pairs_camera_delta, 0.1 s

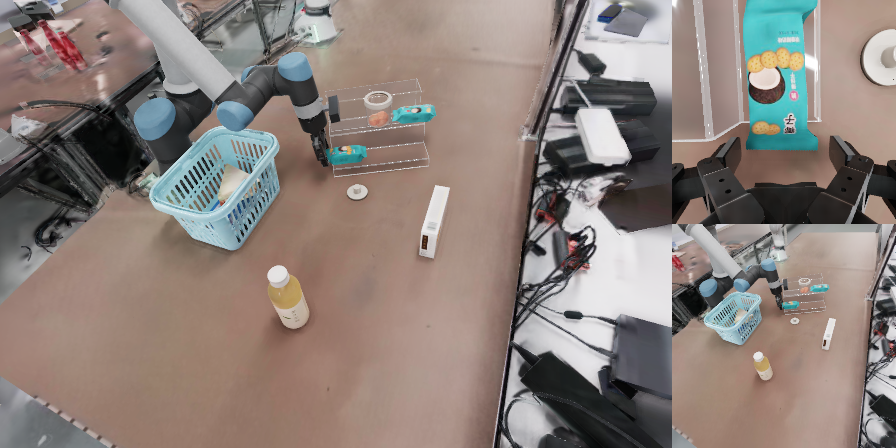R -32 -208 1101, 25 63 74, 4 76 -65, 77. Camera 759, -11 -64 -76

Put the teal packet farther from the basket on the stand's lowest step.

position x=-7 y=-24 z=-28 rotation rx=+0.0 ry=+0.2 rz=-0.1 grip=-1
